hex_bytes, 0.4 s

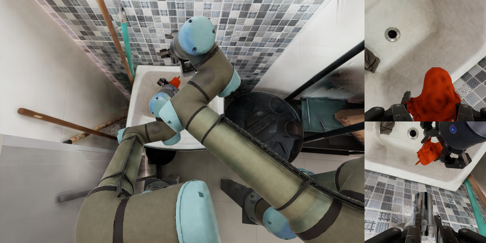R -53 587 406, -25 85 46, -95 -12 -29, 18. L -80 791 360, 4 80 59, -72 -38 57, 54. Camera 909, -4 97 23, 100 4 0

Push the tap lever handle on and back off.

7F88308098A580387ECA8800800800800800800D6F
